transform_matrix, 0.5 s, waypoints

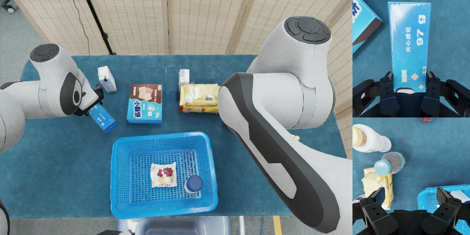R 508 -170 276, 3 1 -100, -100 -7 -3, 85. L 537 345 104, -1 0 -100, -77 64 0, 46. Camera 239 3 854, 36 3 -93, 9 -100 1
right matrix: 0.066 -0.997 0.026 0.508 -0.998 -0.066 0.013 -0.170 -0.011 -0.027 -1.000 0.276; gripper: 0.085
left matrix: -0.639 -0.769 -0.009 0.537 -0.769 0.639 -0.005 0.345 0.009 0.004 -1.000 0.104; gripper: 0.046

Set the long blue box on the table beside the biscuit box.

right matrix: 0.070 -0.998 -0.004 0.554 -0.998 -0.070 -0.002 -0.192 0.002 0.004 -1.000 0.277
left matrix: -0.649 -0.761 -0.002 0.535 -0.761 0.649 -0.001 0.351 0.002 0.000 -1.000 0.052; gripper: 0.006
